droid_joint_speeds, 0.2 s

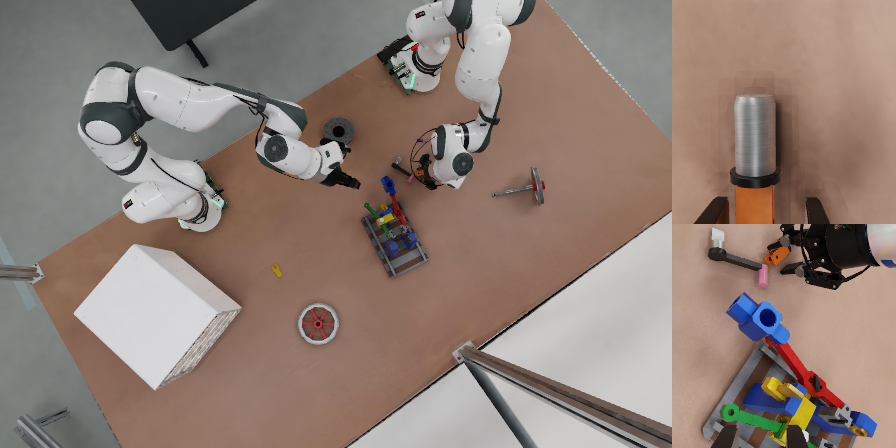R joints -1 -26 66 -143 52 162 -97, 284 -28 294, 32 48 -82, 76 38 53, 27. L joints -20 18 -13 -139 -6 144 -99, 340 273 23, -25 0 -97, 92 -31 -24, 42. Camera 547 -258 1466, -16 9 -98, 56 83 -1

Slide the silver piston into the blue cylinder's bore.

[0.00, 0.00, 0.00, 0.00, 0.00, 0.00, 0.00, 0.70, -0.01, 0.00, 0.01, 0.00, 0.00, 0.00, 0.00, 0.53]
